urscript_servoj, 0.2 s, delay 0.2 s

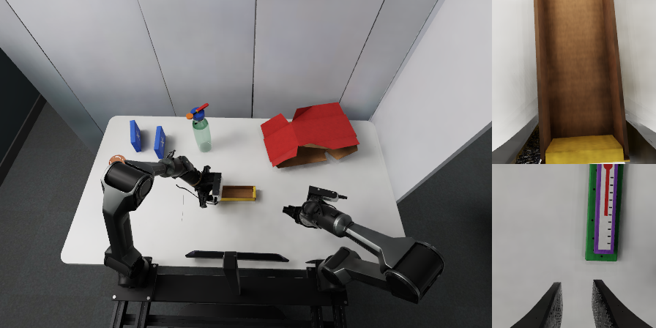R joints 41 67 -25 -19 48 70, 163 -241 93, 26 -12 -96, -30 -95 3, 21. L joints -23 114 -54 -52 34 111, 288 81 14, 1 -45 -90, -100 -1 0, 53. Camera -158 -40 978, 51 1 -86, 2 -100 0
servoj([0.7179, 1.1641, -0.4443, -0.3395, 0.8446, 1.2303]) # right
rq_move(196) # right
servoj([-0.4019, 1.9906, -0.9455, -0.9093, 0.5975, 1.9325]) # left
rq_move(111) # left

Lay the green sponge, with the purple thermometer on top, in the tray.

servoj([0.7236, 1.0556, -0.3544, -0.4069, 0.8282, 1.3044]) # right
rq_move(130) # left
